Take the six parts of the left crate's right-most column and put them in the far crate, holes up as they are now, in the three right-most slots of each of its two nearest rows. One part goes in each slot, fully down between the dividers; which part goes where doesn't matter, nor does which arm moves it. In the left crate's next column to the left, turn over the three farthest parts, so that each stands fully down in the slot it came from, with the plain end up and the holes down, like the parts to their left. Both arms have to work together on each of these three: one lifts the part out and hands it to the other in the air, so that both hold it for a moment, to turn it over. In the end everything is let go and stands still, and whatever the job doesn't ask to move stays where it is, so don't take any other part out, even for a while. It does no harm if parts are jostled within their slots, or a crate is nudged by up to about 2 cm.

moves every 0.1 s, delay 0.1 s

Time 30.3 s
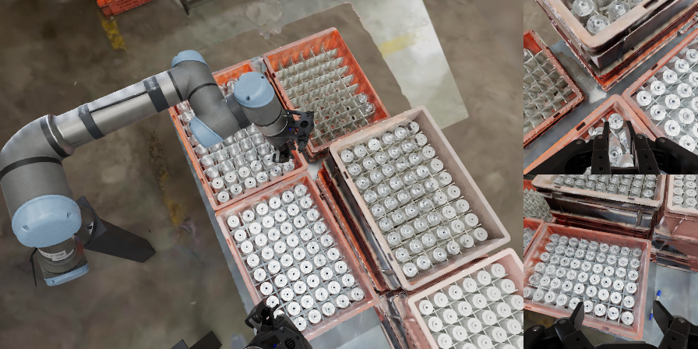C572 R516713236539585535564502423088 L521738342533594492478500403022

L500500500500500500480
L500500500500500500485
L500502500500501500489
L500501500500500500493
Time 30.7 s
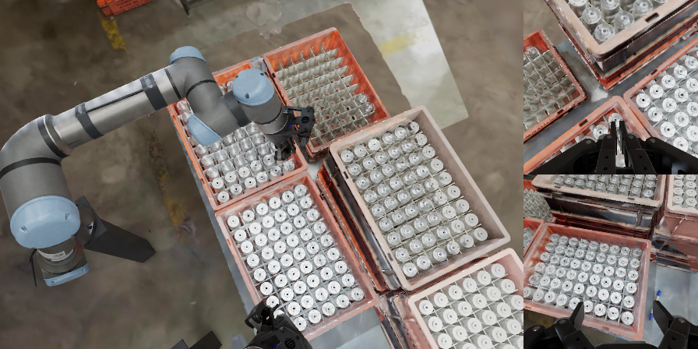C572 R516713236539585535564502423088 L521735342533594494481500402005

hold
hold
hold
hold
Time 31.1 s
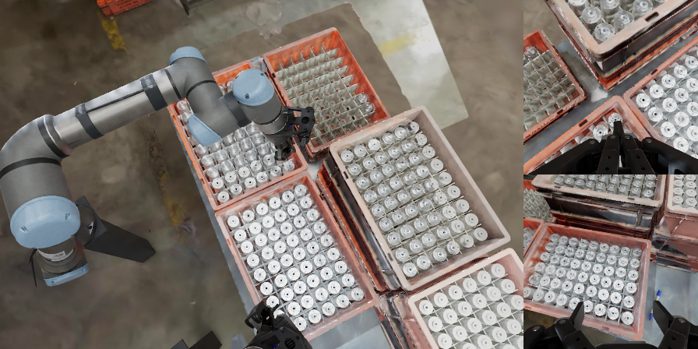C572 R516713236539585535564502423088 L521735342533594493481500402001

L500506500500502500540
L499512500500503500540
L499518500500505500540
L498522500500505500540
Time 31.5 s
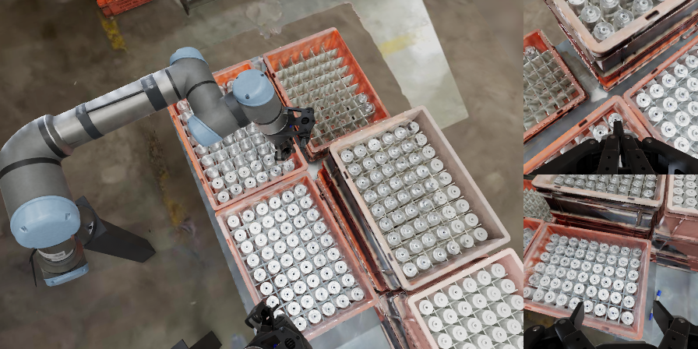C572 R516713236539585535564502423088 L521736342533594493480500402008

L499520500500505500530
L499520500500505500515
L499519500500505500505
L499518500500505499505
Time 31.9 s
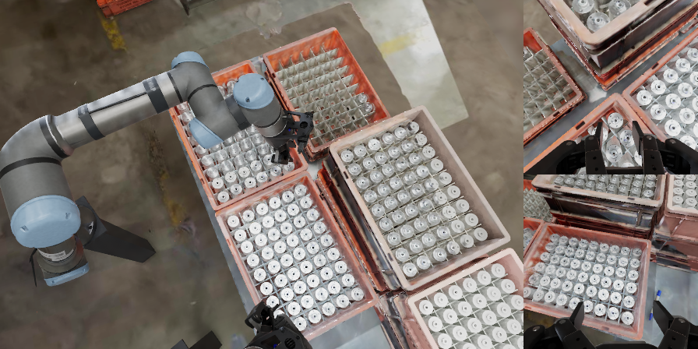C572 R516713236539585535564502423088 L521741342533594492476500403043

L498518500500504499500
L498517500500504499500
L498515500500504500500
L499511500500503500500
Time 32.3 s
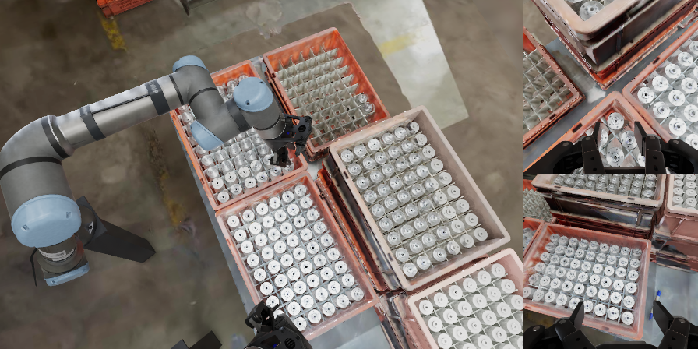C572 R516713236539585535564502423088 L520746342533594491473500404046

L499510500500503500500
L499510500
L499510500499503500500
L499510500
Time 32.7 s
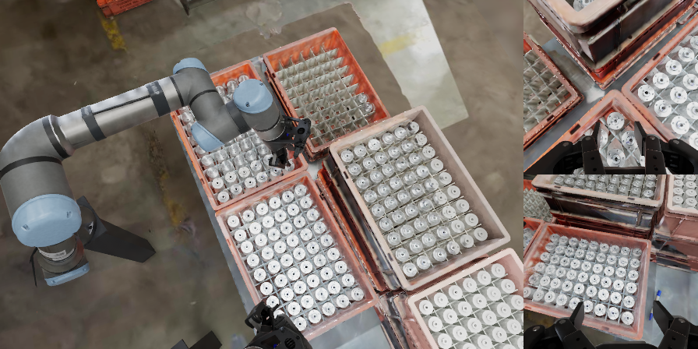C572 R516713236539585535564502423088 L520748342532594490471500404046

L499509500
L500508500
L500507500500502500500
L500506500
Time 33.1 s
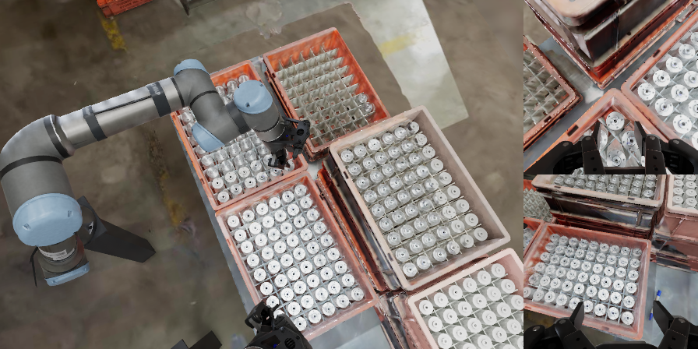C572 R516713236539585535564502423088 L520750342532594489469500405046

L500506500
L499505500
L499505500
L499505500500502500500
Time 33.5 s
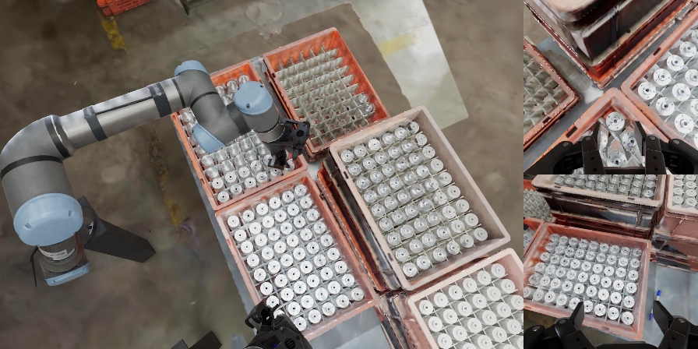C572 R516713236539585535564502423088 L520752342532594489468500405046

L499505501
L500504501
L500504501
L500504500
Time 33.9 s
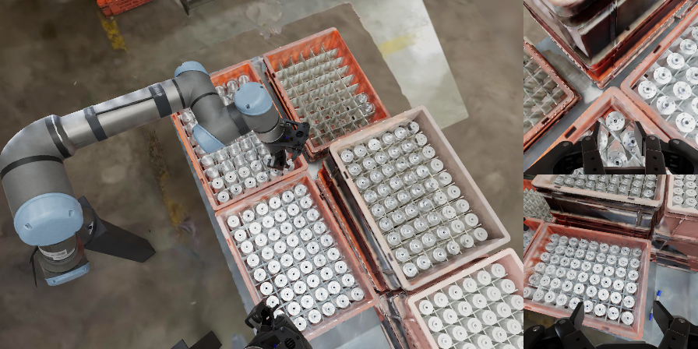C572 R516713236539585535564502423088 L520753342532594489467500406046

L500505500
L500505500500501500500
L500505500
L500504500
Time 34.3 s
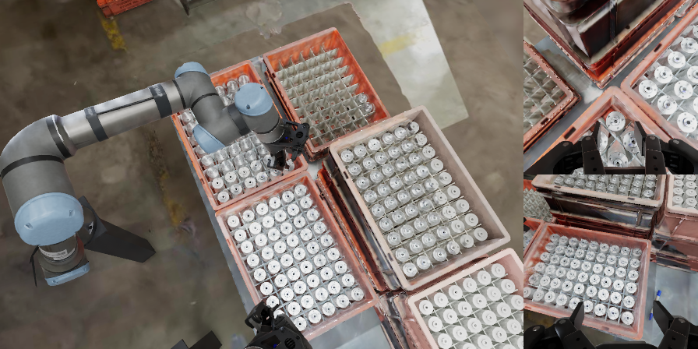C572 R516713236539585535564502423088 L520754342532594489466500406046

L499502500
hold
hold
hold
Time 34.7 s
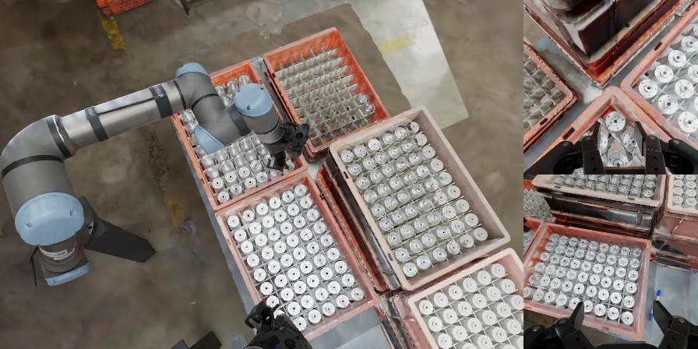C572 R516713236539585535564502423088 L520755342532594489466500406046

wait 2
L500501500500501499492
L500503500500501499492
L500507500500501499492
L500510500
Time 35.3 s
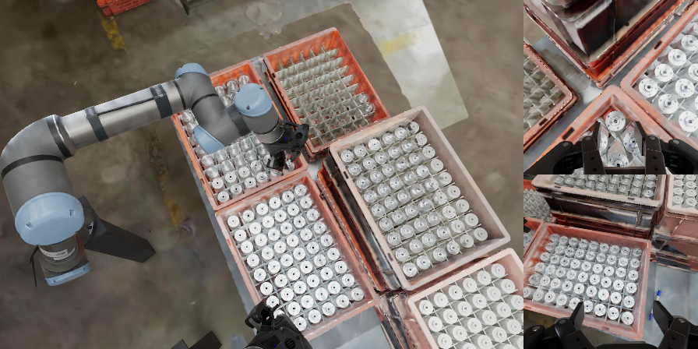C572 R516713236539585535564502423088 L519755342532594488465500406043

L500513500
L500511500
L501511500
L503511499
